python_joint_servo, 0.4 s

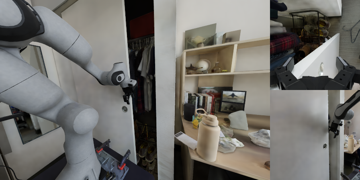R joints 2 -36 -5 -161 0 147 36, 419 -16 286, 37 3 -93, -92 -10 -37, 85. Camera -133 -413 494, 84 52 -17, 52 -85 -7
arm.servo_j([0.028, -0.628, -0.088, -2.815, -0.007, 2.571, 0.631])
arm.gripper.move(0.085)

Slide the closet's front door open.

arm.servo_j([0.170, -0.611, 0.244, -2.809, 0.065, 2.599, 1.005])
